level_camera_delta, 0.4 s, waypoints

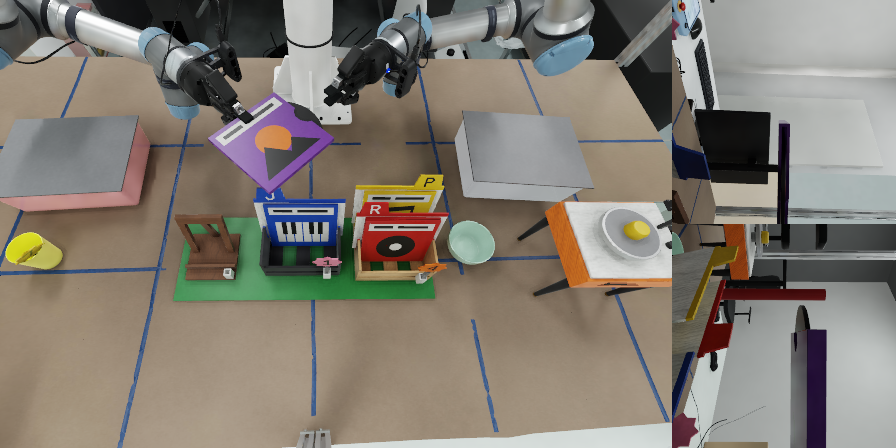R -158 481 449, 74 0 -68, 0 -100 1, 10. L 8 481 521, -67 0 -74, 0 -100 0, 24. Camera 801, 4 91 42, 100 -4 0

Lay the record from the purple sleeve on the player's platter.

R500500499500500500490 L454501456501500502499
